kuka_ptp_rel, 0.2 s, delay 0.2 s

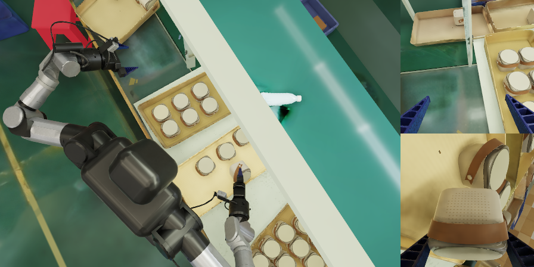R joints 14 -92 34 -123 85 11 -48, 310 -283 112, 60 48 -64, 39 52 76, 86. L joints 45 66 59 -121 109 51 119, 343 429 338, 77 -29 -57, -36 -93 -2, 103. Camera 160 -156 1404, 13 12 -98, 68 -73 0

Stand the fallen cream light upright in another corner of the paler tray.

R: PTP_REL {A1 -10.15, A2 2.25, A3 3.11, A4 5.15, A5 6.07, A6 -9.02, A7 -7.51}
R: GRIP(45.4)
